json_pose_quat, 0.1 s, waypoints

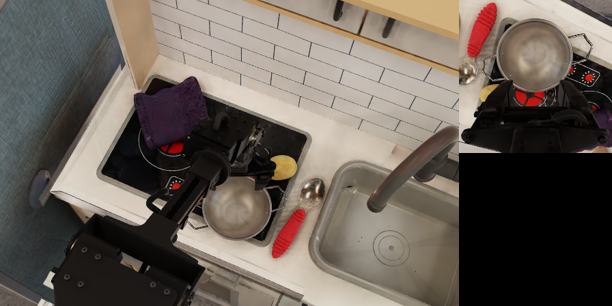R 290 -6 70, 1 0 -100, -44 90 -1, 55. Camera 29 -121 847, 35 17 -92, 43 -90 0
{"arm": {"position": [0.290, -0.006, 0.070], "rotation": [0.007, -0.224, 0.975, -0.001], "gripper": 0.055}}

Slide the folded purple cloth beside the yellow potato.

{"arm": {"position": [0.308, 0.034, 0.069], "rotation": [0.004, -0.271, 0.962, -0.002], "gripper": 0.056}}
